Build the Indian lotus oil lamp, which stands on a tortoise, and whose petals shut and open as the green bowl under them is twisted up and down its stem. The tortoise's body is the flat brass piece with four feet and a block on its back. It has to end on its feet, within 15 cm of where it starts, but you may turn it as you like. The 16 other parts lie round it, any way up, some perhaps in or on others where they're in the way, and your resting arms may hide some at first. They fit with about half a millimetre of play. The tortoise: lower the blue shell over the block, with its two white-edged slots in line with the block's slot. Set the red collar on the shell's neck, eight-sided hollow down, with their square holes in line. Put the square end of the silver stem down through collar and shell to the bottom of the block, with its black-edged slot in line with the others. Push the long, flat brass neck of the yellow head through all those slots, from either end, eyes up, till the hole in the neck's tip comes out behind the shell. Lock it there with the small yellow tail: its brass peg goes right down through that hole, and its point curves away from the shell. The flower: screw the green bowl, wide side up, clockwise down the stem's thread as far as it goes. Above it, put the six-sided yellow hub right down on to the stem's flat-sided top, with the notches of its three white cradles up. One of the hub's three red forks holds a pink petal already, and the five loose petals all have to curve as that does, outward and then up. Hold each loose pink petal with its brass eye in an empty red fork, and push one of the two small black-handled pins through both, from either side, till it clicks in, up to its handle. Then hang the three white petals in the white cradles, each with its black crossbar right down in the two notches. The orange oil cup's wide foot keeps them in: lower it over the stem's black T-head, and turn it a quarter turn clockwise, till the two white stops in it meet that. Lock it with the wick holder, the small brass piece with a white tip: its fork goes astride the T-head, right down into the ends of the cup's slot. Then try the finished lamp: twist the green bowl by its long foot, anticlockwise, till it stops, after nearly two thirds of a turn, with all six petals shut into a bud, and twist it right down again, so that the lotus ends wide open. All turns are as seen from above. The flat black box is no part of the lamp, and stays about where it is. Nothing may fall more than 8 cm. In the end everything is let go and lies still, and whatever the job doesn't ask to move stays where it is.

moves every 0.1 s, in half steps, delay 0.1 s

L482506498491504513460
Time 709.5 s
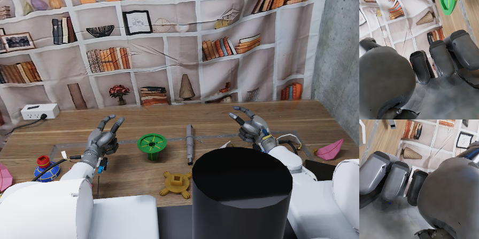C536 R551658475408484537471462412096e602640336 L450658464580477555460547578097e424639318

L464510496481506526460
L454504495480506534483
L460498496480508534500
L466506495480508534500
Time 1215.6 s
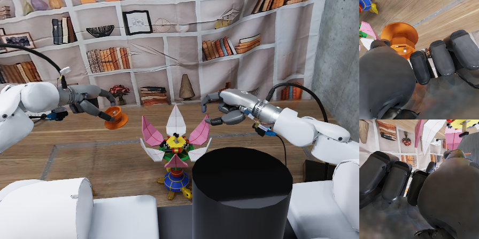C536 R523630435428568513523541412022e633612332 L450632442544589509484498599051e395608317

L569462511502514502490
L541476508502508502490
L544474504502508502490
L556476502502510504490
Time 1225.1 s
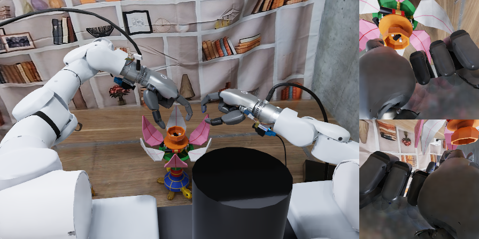C536 R523630435428568513523541412023e633612332 L498634436514596476588499547070e435588375

hold
hold
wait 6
L496500498504484504496
L494500495505470509500
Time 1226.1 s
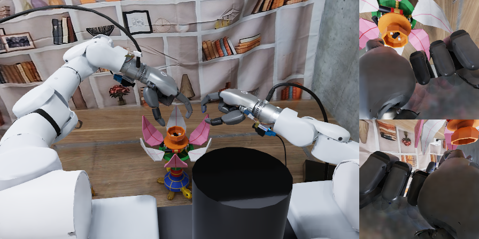C536 R523630435428568513523541412023e633612332 L498633436513596477587500549070e433588374

L493500487509462511500e380554416
L500500480511462511500e402542418
L504500478511464511500
L506500479509466509500
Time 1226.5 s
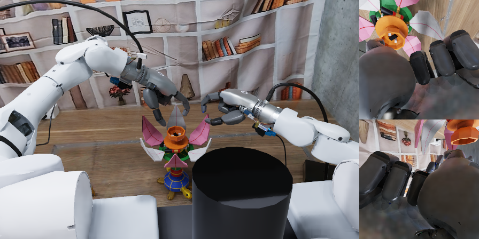C536 R523630435428568513523541412023e633612332 L497632436511598485571503570070e415595361

L506500481507466509500
L504500482509466509500
L504504480509466509500
L506508477507466509500
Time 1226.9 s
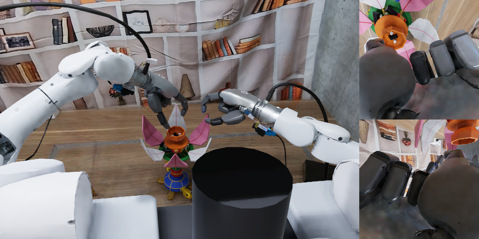C536 R523630435428568513523541412023e633612332 L497632434507600494550502586070e407599352

L510504477507466511500
L514500479507468511500
L516500482504484504500
L514502485
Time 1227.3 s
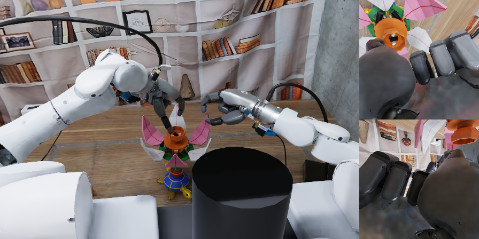C536 R523630435428568513523541412023e633612332 L497632432500600500528500596069e407602350

hold
hold
hold
L496518502
L496532504
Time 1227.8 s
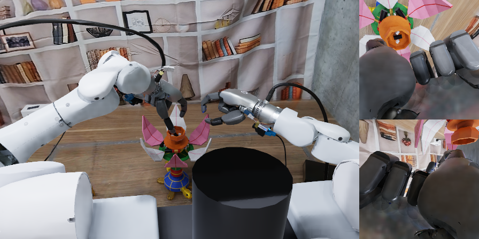C536 R523630435428568513523541412023e633612332 L498633431500600500528500596069e408603350

L494536503
L496530502
L496524502
L498514500
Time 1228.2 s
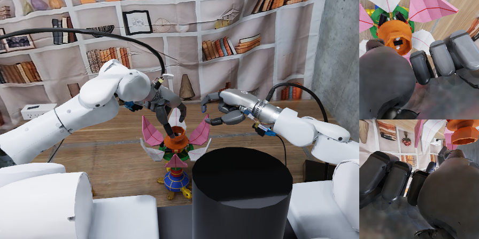C536 R523630435428568513523541412023e633612332 L498638431500600500528500596069e407604349

L498512500e494492497
L498514502e494492497
L498512502
L500512500
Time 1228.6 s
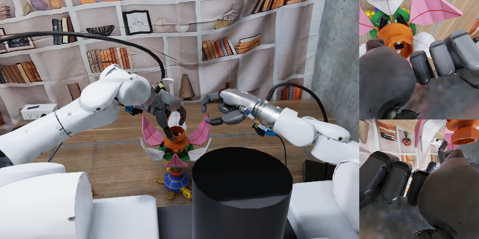C536 R523630435428568513523541412023e633612332 L498641431500600500528500596069e407604348

L502512500
L502514500
L500508500500498500460
L500502500500498500460
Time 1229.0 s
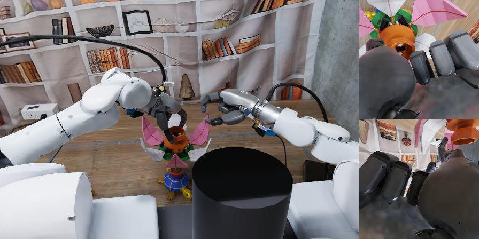C536 R523630435428568513523541412023e633612332 L498643431500600500528500596060e407605348

L502500500500500500460
L502500500500500500460
L500500500502500500460
hold
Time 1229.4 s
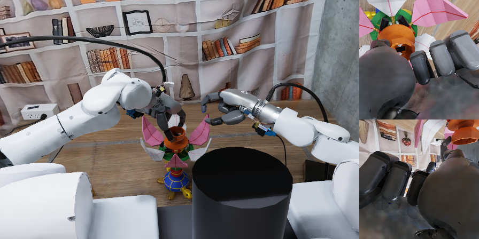C536 R523630435428568513523541412023e633612332 L498643431500600500527500596051e407605348

hold
hold
hold
L500498504500512500490
L497494506500524500490
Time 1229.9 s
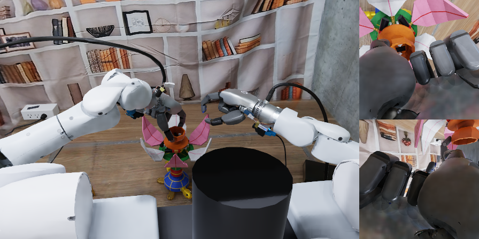C536 R523630435428568513523541412023e633612332 L498643431500600500529500596052e407605348

L493498507500528500490
L495502506500528500490
L498502504500528500490
L500500504500528500490
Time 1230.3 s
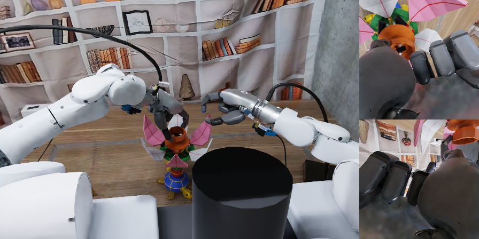C536 R523630435428568513523541412023e633612332 L499643431501600500548499588052e405601348

L499500506500528502490
L501500506500528502490
L502500504500528500490
L500500504498528500490
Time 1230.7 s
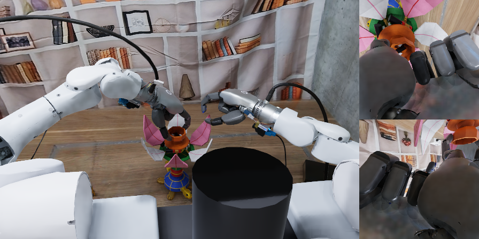C536 R523630435428568513523541412023e633612332 L499643432500600501565500576052e407599352

L500500504498530500490
L499500506500530500490
L499502506500528500490
L499502506500528500490
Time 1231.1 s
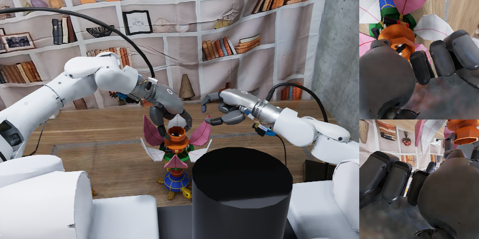C536 R523630435428568513523541412023e633612332 L499643432500600500580500560052e411595358

L499500506500528500490
L498500504500528502490
L498500504500516502490
hold
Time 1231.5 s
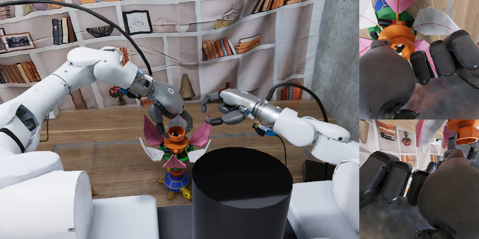C536 R523630435428568513523541412023e633612332 L499643433501600500590499544052e418592365

hold
hold
hold
L496500502500502500520
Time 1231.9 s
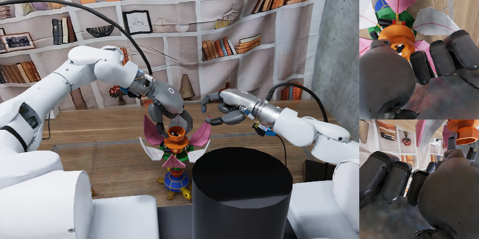C536 R523630435428568513523541412023e633612332 L499643433500600500590500543052e419591366

L494500501500502500520
L498490500500500500517
L502478498
L502470500
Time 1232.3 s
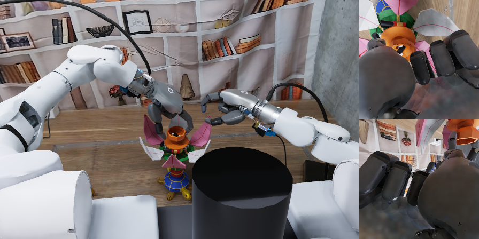C536 R523630435428568513523541412023e633612332 L499642433500600500591500542065e419591366

L500466502
L502456502
L502446502
L502464504e496470504
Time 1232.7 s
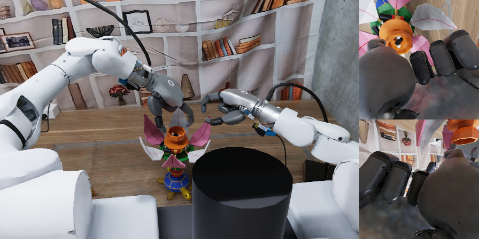C536 R523630435428568513523541412023e633612332 L499635432500600500591500542065e419588367

L500486504e496482502
hold
hold
hold
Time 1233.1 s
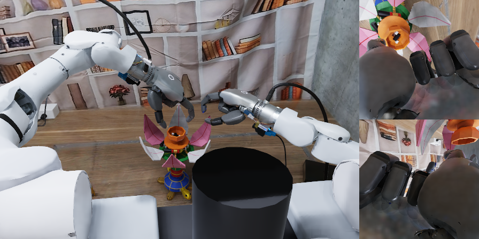C536 R523630435428568513523541412023e633612332 L499632433500600500591500542065e417584366

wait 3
L472482495497486492462
L445464488493472485462
L425474488494464483488
L429490483494466481500
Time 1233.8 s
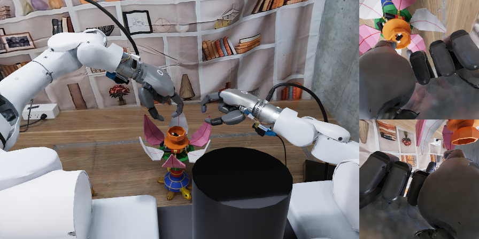C536 R523630435428568513523541412023e633612332 L492627432508600498584495554027e409585359

L432504479492468481500
L432510479492466481500
L432516481492466481500
L430522479492466483500
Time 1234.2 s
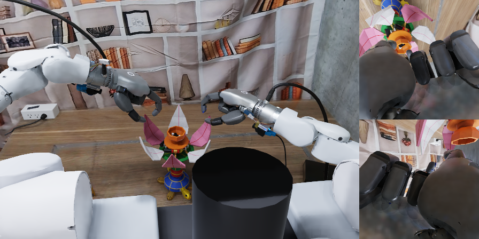C536 R523630435428568513523541412023e633612332 L478627429523597497567487573027e396586341

L432530479490466483500
L432536479490468481500
L457528484493482489500
L459532484493480491500
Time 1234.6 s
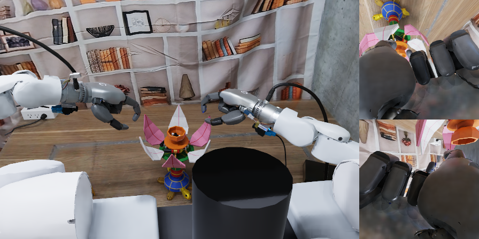C536 R523630435428568513523541412023e633612332 L465631426535594498547484587027e390584324

L453532485495474485500
L455536485493480491500
L459540484493480489500
L453540485494474483500
